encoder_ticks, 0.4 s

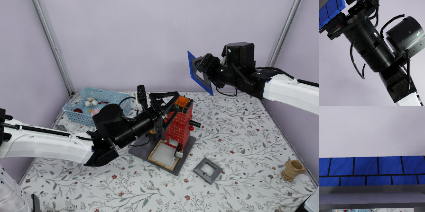R joints 31 96 83 -6 7 48, 456 -144 329, 87 39 -30, 8 -73 -68, 80. L joints -61 92 49 56 -2 -74, 239 -19 332, 50 -83 24, -36 6 93, 90. Camera -184 17 678, 77 1 -64, 1 -100 -1
2401,3135,2995,1978,2124,2598,80,1359,3095,2606,2690,2028,1203,90

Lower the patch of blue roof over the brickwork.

2466,2961,2807,2206,2123,2748,70,1359,3095,2606,2690,2028,1203,92
